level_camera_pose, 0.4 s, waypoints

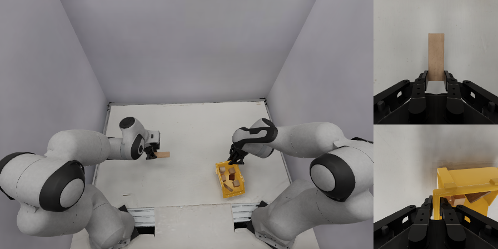R 254 1066 459, -37 91 -18, 20 -11 -97, 11. L -171 1037 490, 23 97 2, 3 2 -100, 28. Camera 1168, 1 84 55, 100 -1 0
R563767365463591482520489403011 L457759372523597502503502400028

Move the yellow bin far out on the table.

R565756407498600496506496400000 L457759373523597502503502400000
